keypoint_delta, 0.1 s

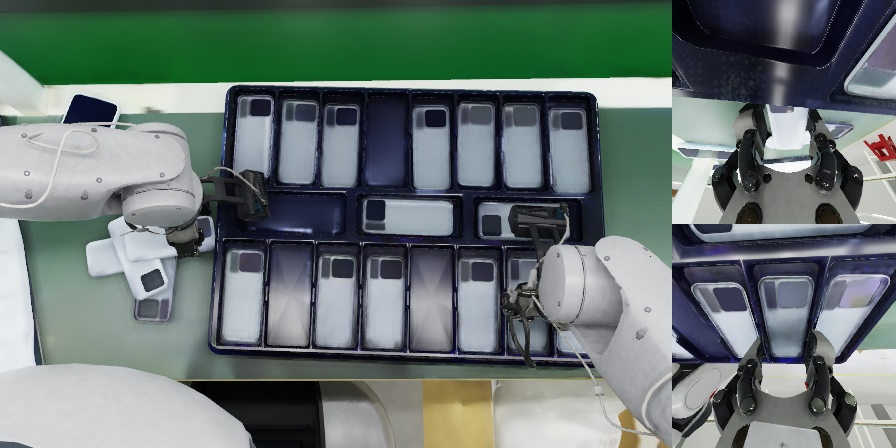R 245 843 48, 0 100 -2, 100 0 -4, 58. L -239 882 161, -10 99 -8, 18 -6 -98, 52. Camera 900, -3 98 19, 100 3 0

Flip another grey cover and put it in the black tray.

R500487500497500501506499500 L500487498499501509502500491
